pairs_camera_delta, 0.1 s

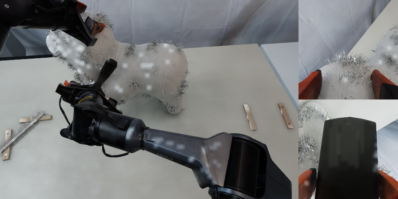R -161 -9 590, -24 -24 94, -85 -42 -32, 68. L -144 -200 526, 43 -27 86, 67 73 -11, 59. Camera 701, 3 -56 -83

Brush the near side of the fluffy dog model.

R: position x=+11 y=-6 z=+9 rotation rx=-1.2 ry=+1.7 rz=-6.8 grip=-40 | L: position x=+0 y=+10 z=+17 rotation rx=-2.4 ry=-0.4 rz=+0.7 grip=+1
